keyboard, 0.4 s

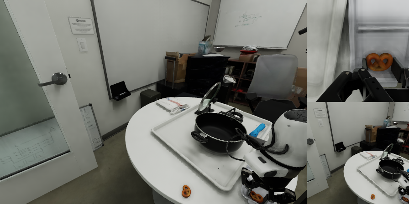R 368 516 247, 0 100 0, 78 0 -63, 45. Camera 532, 0 47 88, 100 1 0

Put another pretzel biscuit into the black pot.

> r13 x40
